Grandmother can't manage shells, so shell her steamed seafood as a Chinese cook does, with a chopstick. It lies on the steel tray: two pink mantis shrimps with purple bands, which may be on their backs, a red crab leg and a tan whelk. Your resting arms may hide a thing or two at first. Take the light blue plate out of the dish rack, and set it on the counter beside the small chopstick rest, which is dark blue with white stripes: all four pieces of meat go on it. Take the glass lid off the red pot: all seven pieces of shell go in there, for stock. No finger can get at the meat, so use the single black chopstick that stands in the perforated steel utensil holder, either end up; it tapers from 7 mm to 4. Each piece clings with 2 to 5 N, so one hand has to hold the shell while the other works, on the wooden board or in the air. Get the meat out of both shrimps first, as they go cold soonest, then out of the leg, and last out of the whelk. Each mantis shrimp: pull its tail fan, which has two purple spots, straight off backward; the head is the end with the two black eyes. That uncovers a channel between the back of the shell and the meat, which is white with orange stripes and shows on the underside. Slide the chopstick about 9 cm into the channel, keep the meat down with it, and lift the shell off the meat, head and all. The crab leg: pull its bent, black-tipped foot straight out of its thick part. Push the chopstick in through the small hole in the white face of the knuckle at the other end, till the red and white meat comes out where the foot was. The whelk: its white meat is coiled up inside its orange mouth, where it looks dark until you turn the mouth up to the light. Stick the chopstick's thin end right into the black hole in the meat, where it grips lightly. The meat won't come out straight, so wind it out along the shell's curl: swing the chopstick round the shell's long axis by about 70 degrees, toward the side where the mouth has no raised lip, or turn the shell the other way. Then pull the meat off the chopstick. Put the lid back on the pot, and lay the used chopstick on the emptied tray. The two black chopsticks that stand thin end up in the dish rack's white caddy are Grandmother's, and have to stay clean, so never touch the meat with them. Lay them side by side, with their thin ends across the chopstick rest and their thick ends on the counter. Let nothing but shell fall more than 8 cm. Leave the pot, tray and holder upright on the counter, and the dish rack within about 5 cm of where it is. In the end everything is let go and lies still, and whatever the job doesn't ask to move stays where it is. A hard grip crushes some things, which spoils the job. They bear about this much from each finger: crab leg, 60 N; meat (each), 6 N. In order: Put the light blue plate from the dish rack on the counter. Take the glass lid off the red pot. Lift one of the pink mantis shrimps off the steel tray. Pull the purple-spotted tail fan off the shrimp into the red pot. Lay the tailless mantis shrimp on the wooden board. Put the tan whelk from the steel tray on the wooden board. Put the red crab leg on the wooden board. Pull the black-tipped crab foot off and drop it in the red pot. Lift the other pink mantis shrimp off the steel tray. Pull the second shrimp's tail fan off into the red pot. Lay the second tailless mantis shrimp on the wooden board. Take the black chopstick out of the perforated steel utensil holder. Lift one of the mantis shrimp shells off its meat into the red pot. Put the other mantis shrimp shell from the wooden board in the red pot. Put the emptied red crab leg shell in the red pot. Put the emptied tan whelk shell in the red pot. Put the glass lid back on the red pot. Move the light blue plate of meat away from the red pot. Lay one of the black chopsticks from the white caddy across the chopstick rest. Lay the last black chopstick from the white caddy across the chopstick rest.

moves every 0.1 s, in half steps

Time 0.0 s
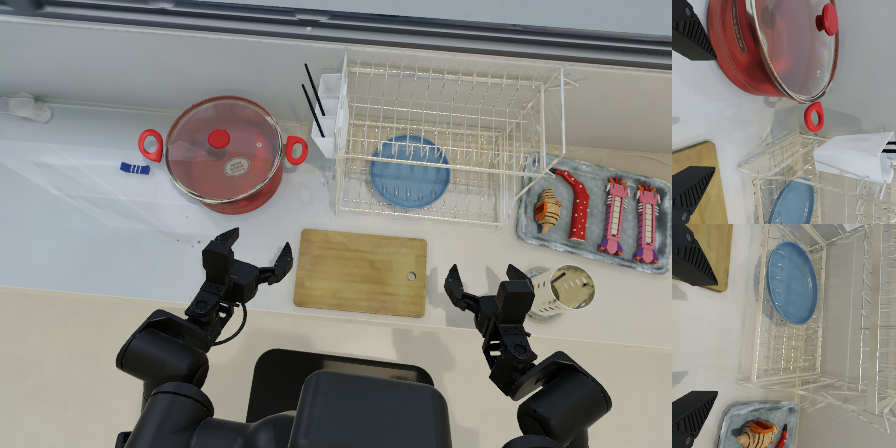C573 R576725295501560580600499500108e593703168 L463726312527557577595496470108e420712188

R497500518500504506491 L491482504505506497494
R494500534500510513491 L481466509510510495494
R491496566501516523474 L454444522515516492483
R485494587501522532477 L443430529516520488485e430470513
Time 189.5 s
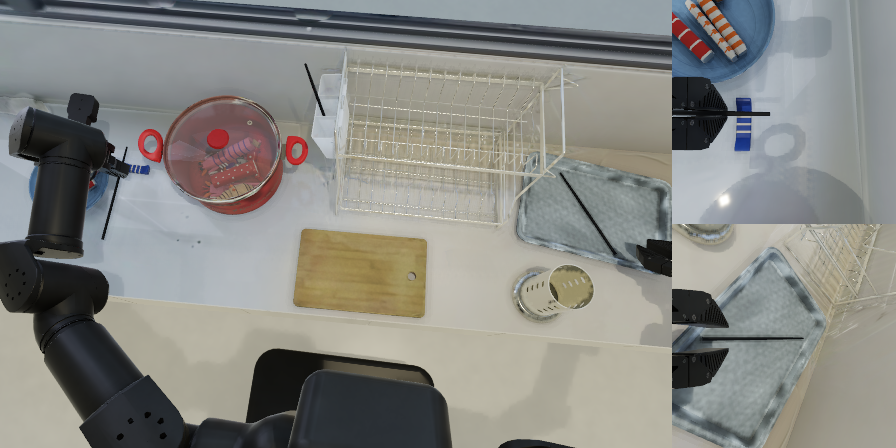C573 R668729302471574561591501542024e636656195 L370744354494599515599508487005e397665271

L497510495
hold
hold
L499510498
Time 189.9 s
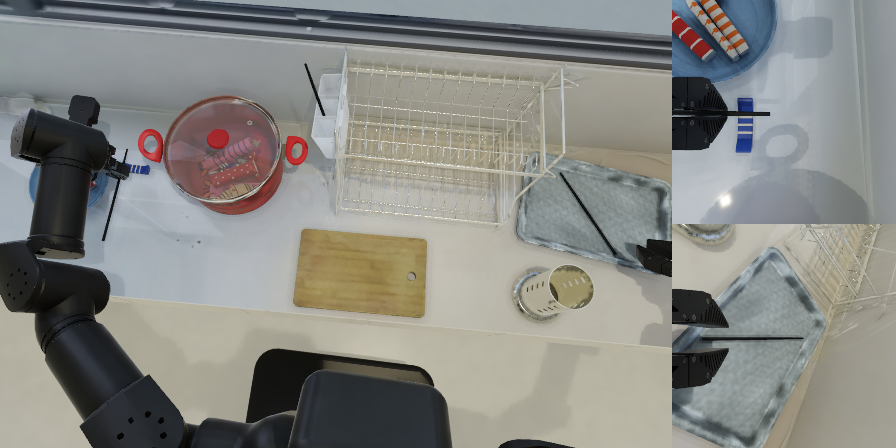C573 R668729302471574561591501542024e636656195 L370745354493599515599509487005e397665271

L500522494
L500528494
L501526496
L502524499
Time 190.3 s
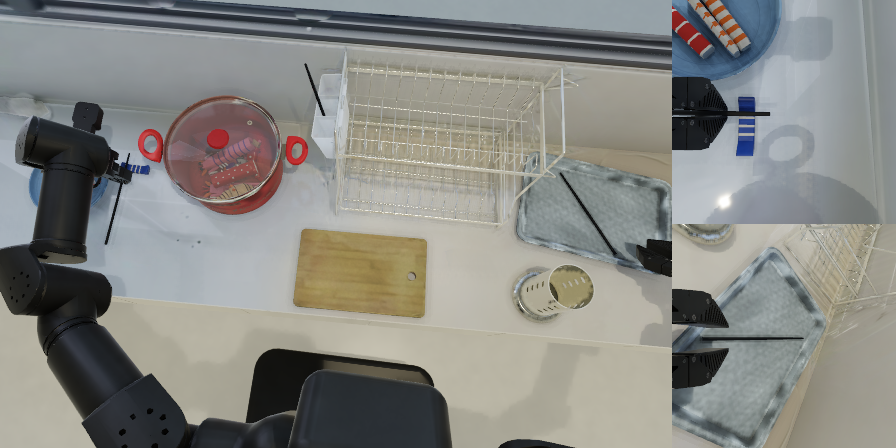C573 R668729302471574561591501542024e636656195 L369750353493599515599509487005e397667270

L502522499
L502514499500500500514
L502506499500500500509
L504502501500500500506
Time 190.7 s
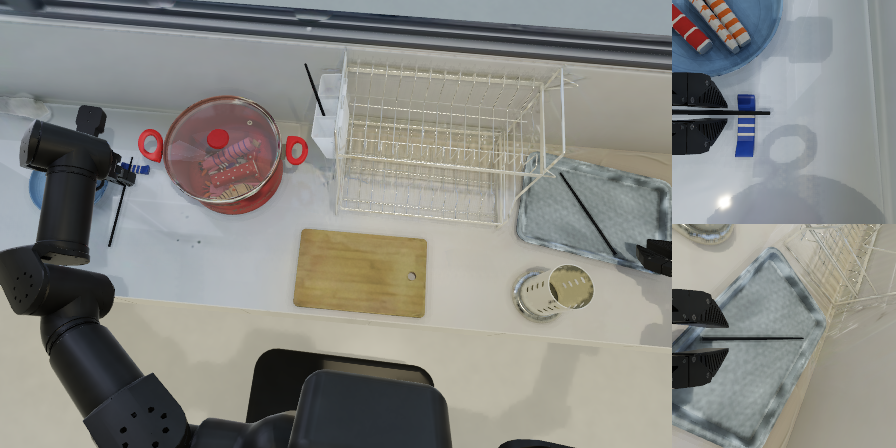C573 R668729302471574561591501542024e636656195 L369752352493599515599509487013e397669270

hold
hold
hold
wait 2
L500480500
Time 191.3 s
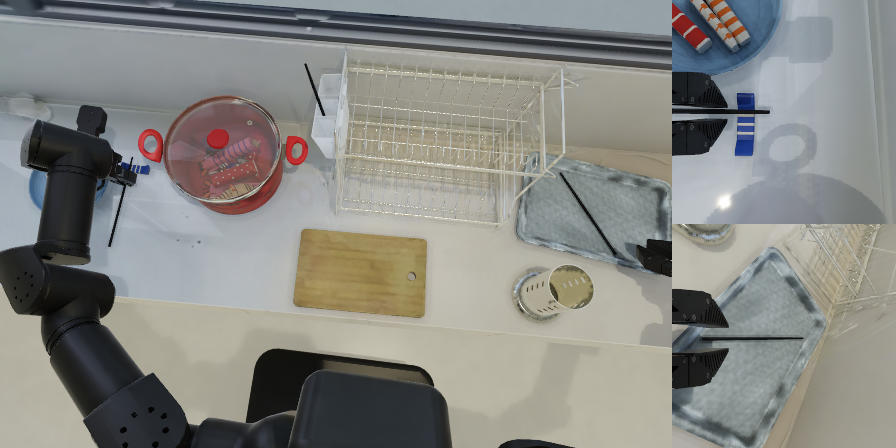C573 R668729302471574561591501542024e636656195 L370752352493599515599509488013e397668270

L500460500
L502426509508506494500
L505404512514512489500
L507380519525520480506
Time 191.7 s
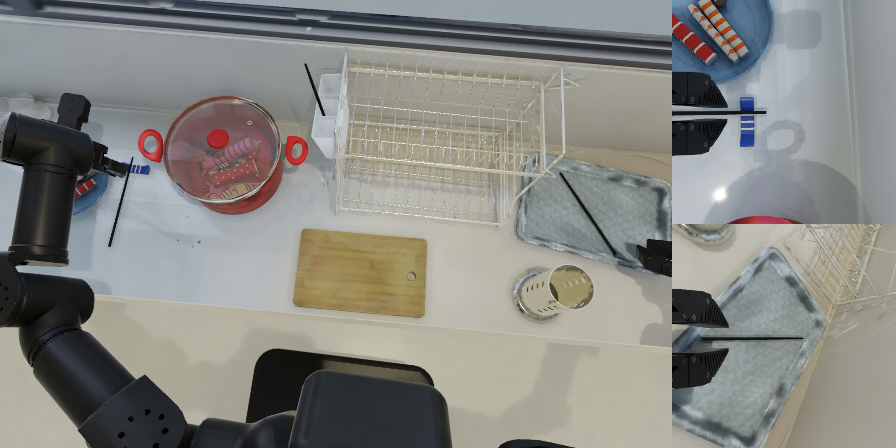C573 R668729302471574561591501542024e636656195 L371736354501598522598503482013e391663265

L519370528533528472506
L523368528538532471508
L536376527539534472506
L565396527538536476506
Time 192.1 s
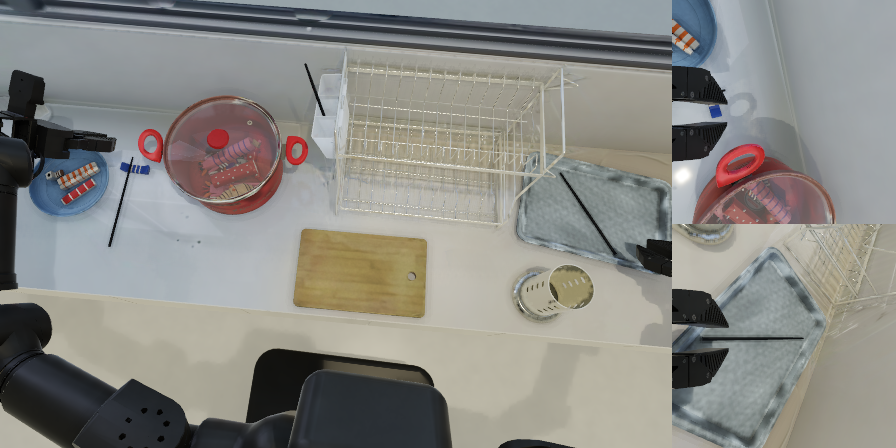C573 R668729302471574561591501542024e636656195 L378710360528585544591491459021e381657254

L586414525535538479500
L613446521532538484500
L622466517529534488500
L632482514526532489500
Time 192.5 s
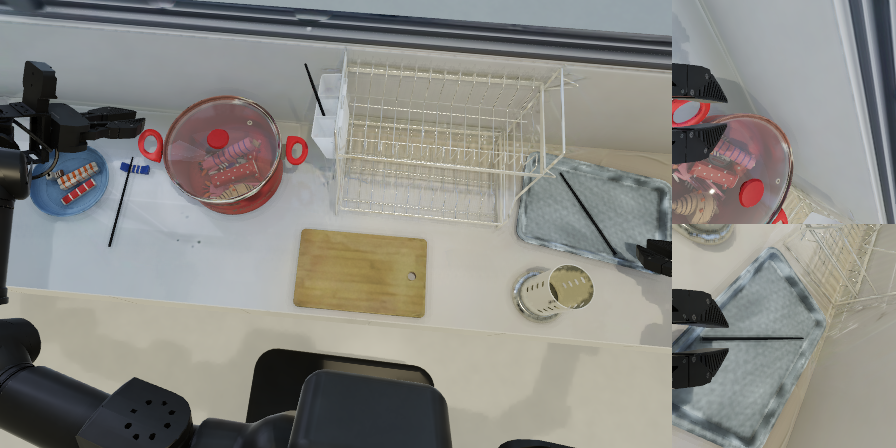C573 R668729302471574561591501542024e636656195 L402699365550569552576493436024e379657249

L634484512528530489500
L634484506527524485500
L637482503527518481500
L635480496528510477500
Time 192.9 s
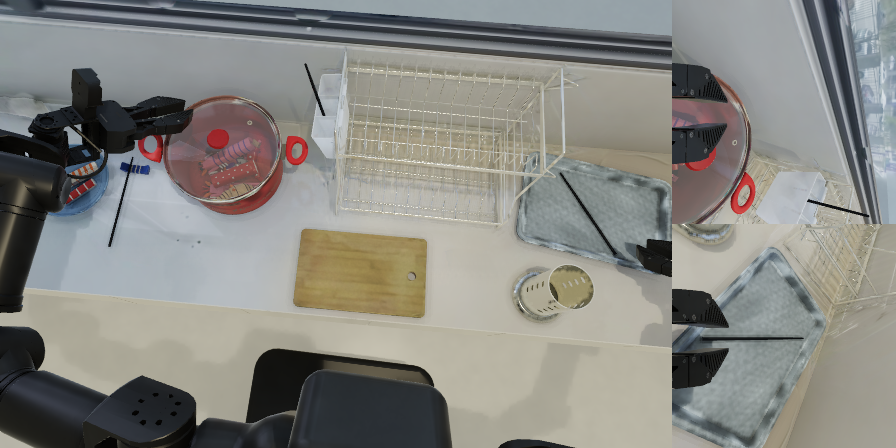C573 R668729302471574561591501542024e636656195 L429693368565551557566499425024e378661247

L637478488527506472500
L633478479524500467500
L635474475526496462500
L635474467525490457500
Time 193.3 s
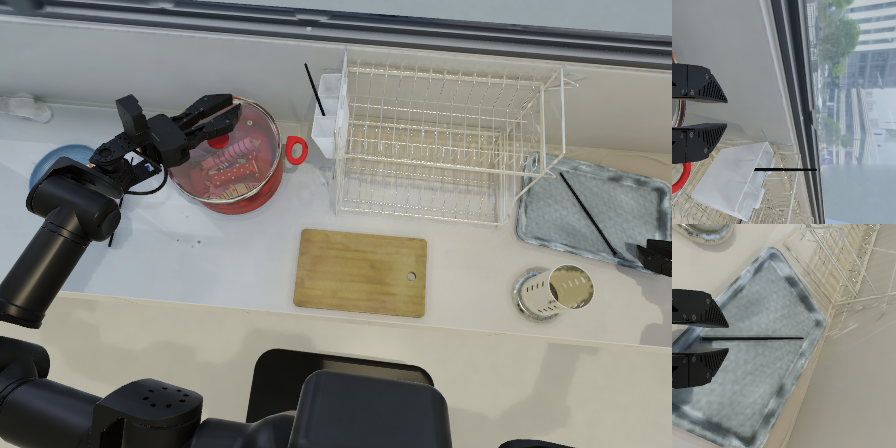C573 R668729302471574561591501542024e636656195 L455686366571520567569498427024e379669243

L633474464522486452500e532602482
L623474463519488456500e552620486
L607472469518490459500
L579472479515492469500
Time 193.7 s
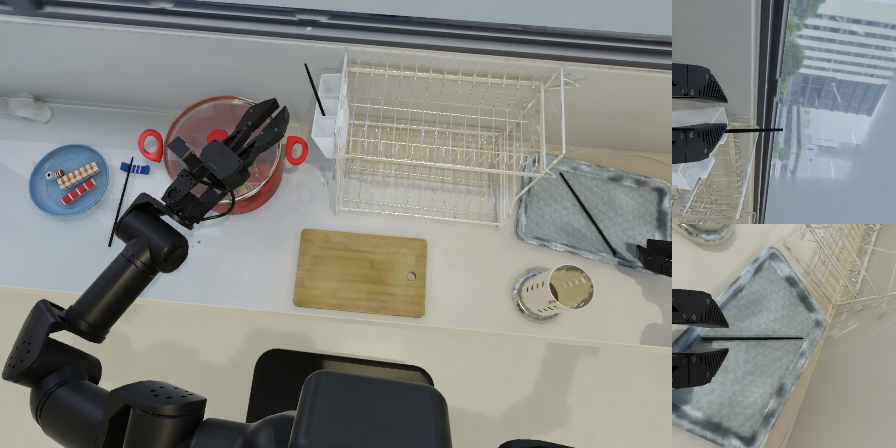C573 R668729302471574561591501542024e636656195 L477680360566490575573487433024e388688241

L559484482511494478500
L529492492505496489500
L512498493
hold
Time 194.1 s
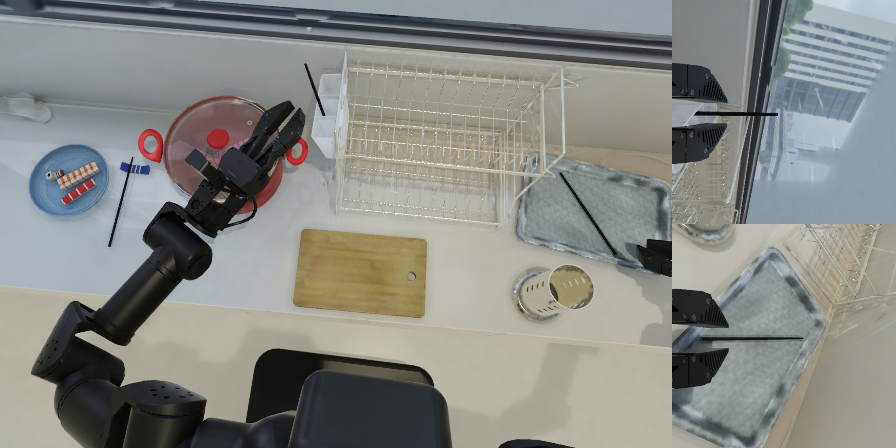C573 R668729302471574561591501542024e636656195 L482679359563482576574484435024e394695242

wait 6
L511498512
L522496525
L534490541
L542486550
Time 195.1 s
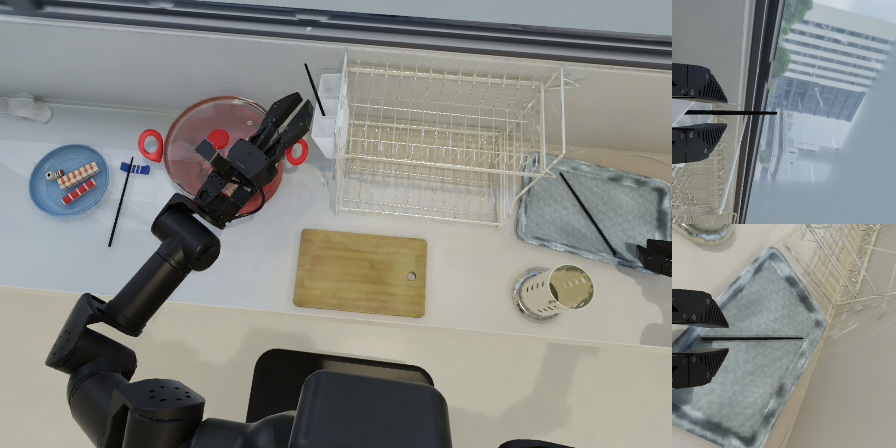C573 R668729302471574561591501542024e636656195 L487678364563482576574484435024e398697246

L537486544
L527488535
L515496521500500500476
L506498508500500500476
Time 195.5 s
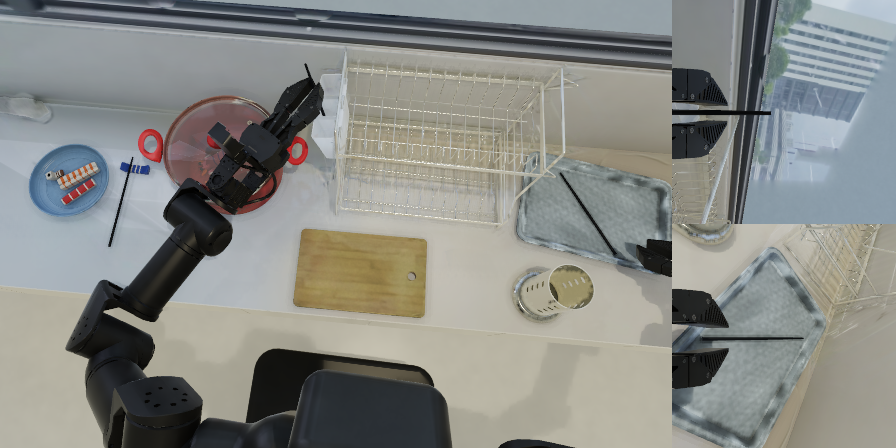C573 R668729302471574561591501542024e636656195 L492676370563482576574484435012e404699251

L502502501500502500484
hold
hold
hold
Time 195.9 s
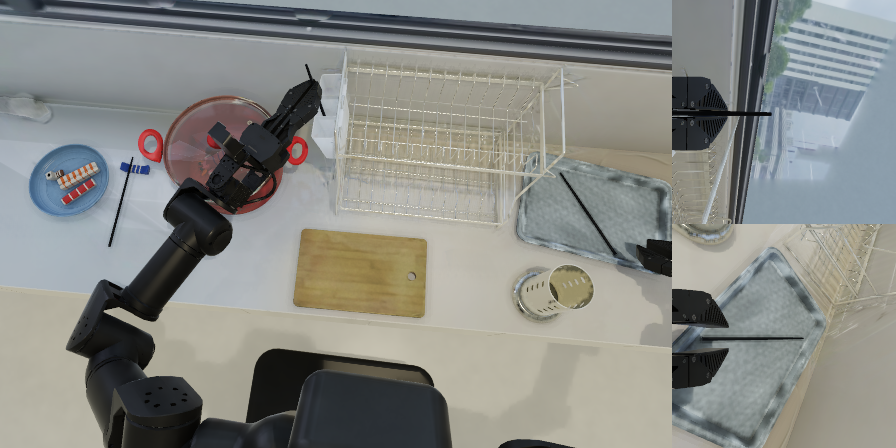C573 R668729302471574561591501542024e636656195 L492676370563482575574485434006e404698252

L499484502
L498466501
L493434502
L489412503
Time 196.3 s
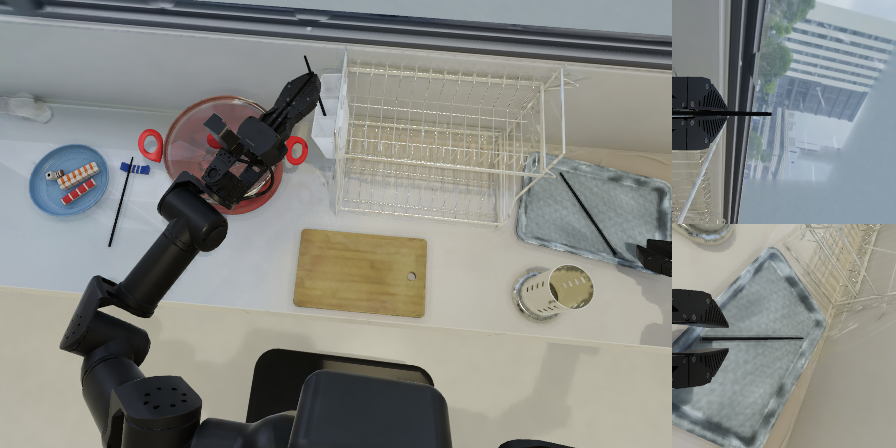C573 R668729302471574561591501542024e636656195 L492669370564483575574483434006e402696253

L489396501e489478516
L490392499e492478519
L489392501
L489398501
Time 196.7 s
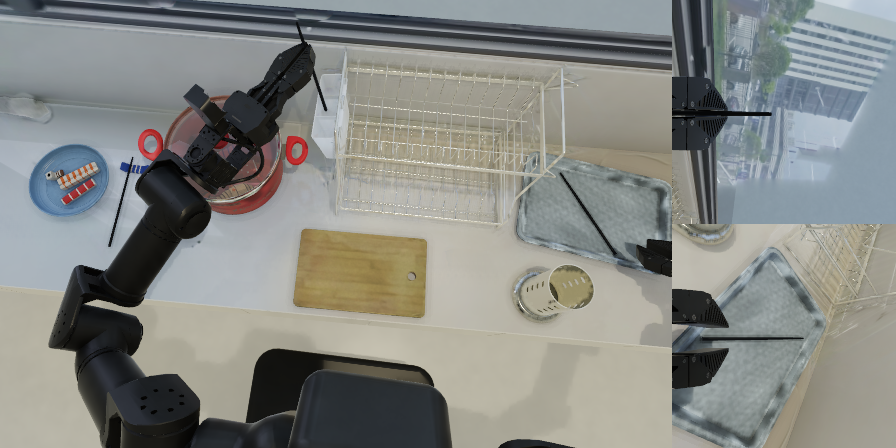C573 R668729302471574561591501542024e636656195 L490650371564483575573483434006e400691257

L490420499
L492438498
L496470499
L498484499
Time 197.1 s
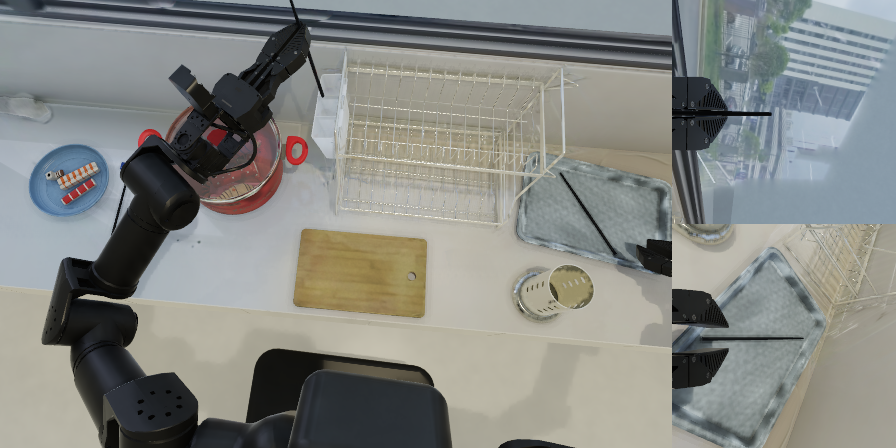C573 R668729302471574561591501542024e636656195 L489641371564482575574484434006e399687260

L498496499
L498496499
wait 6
L487494496494506505496
L471488492490512507496
L438474490486518513496
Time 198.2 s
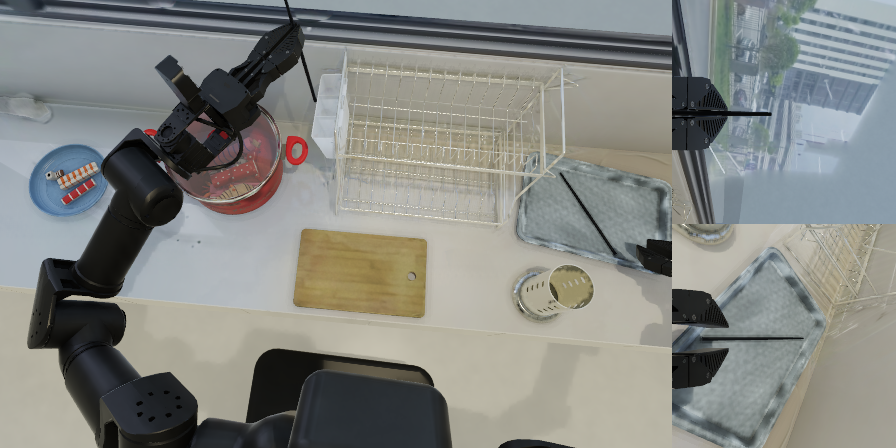C573 R668729302471574561591501542024e636656195 L485640369570489571569483429006e395681259

L422476488478524517496
L388478490471522521496
L374486488466522523496
L365506492467512521496
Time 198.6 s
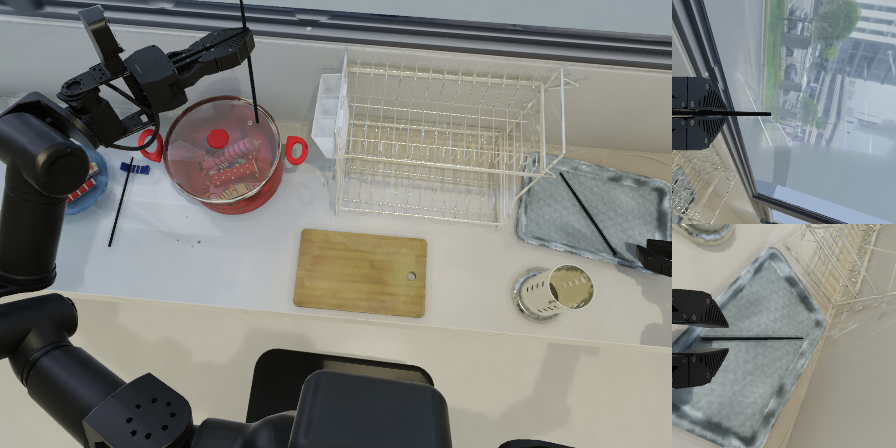C573 R668729302471574561591501542024e636656195 L465639365581515556558476422006e385664258

L368526495467504520496
L380556498467496520496
L388564498468490516496e492474493
L396580499471484514496
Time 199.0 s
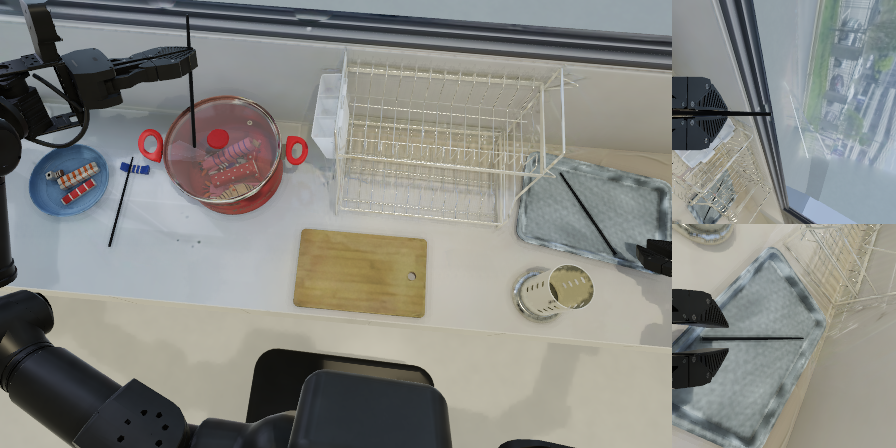C573 R668729302471574561591501542024e636656195 L441650363576538552564467431006e383655257

L402586500475480514496
L402594500475478515496
L402600499473478515496
L402598499473478515496
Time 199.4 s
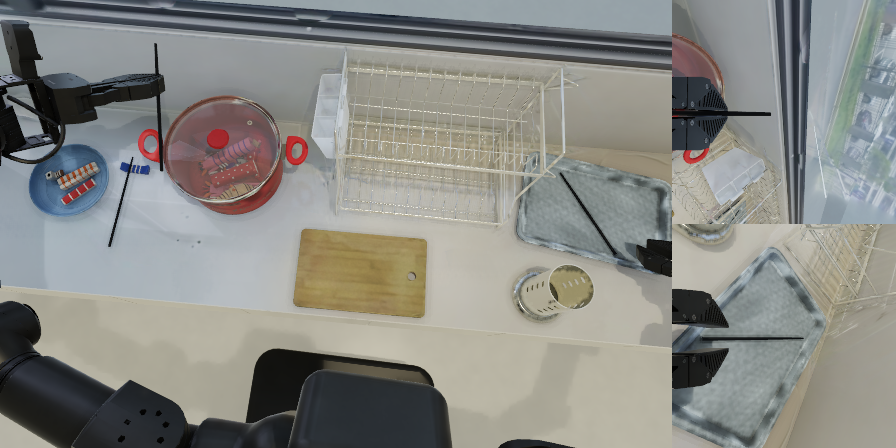C573 R668729302471574561591501542024e636656195 L421667363563555555577463448006e380653253

L403598497473478515496
L406594495475478514496
L403592497475478514496
L403596497475478515496
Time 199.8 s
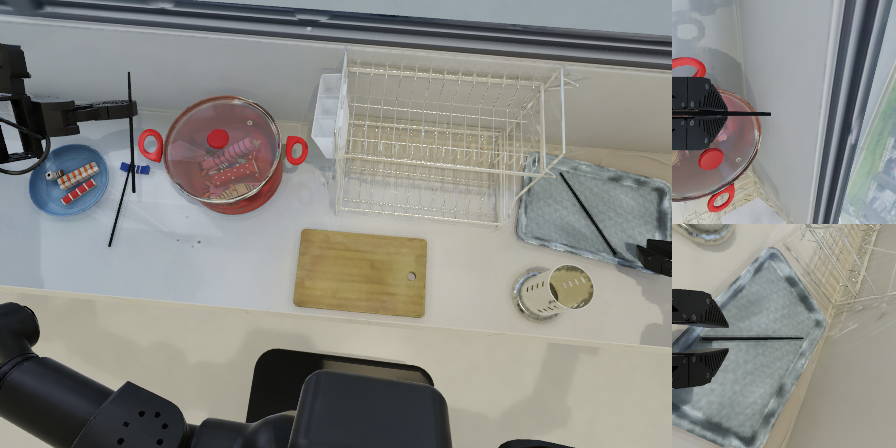C573 R668729302471574561591501542024e636656195 L400686363548570552588465467006e380653254

L411594497475478514496
L414598494473480515496
L417602490472482517496
L433608487473488521496
